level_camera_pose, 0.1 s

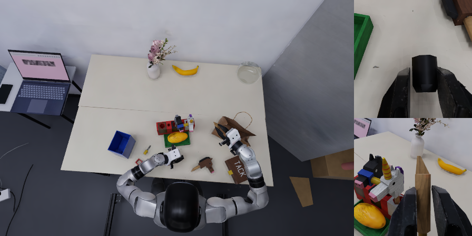R 196 831 270, -59 20 78, 78 -10 62, 13. L 33 1078 172, 75 63 20, 31 -8 -95, 21. Camera 1124, 1 93 35, 100 -1 0
R549708317441520578578490562013 L508770293575563520531492405021

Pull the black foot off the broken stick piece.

R567705322449522583581479555000 L505772295568570521531498405000
